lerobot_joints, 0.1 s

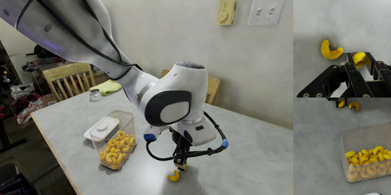R joints -30 44 5 -99 -6 142 49, 598 -282 22, -1 1 -100, 95 30 0, 27. Camera 295 -442 464, 62 63 -47, 68 -73 -7
{"j1.pos": -30.1, "j2.pos": 43.8, "j3.pos": 5.4, "j4.pos": -98.8, "j5.pos": -5.8, "j6.pos": 142.1, "j7.pos": 48.9, "grip.pos": 30}

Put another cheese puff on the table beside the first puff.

{"j1.pos": -29.5, "j2.pos": 43.7, "j3.pos": 4.9, "j4.pos": -98.5, "j5.pos": -5.8, "j6.pos": 142.2, "j7.pos": 49.1, "grip.pos": 31}
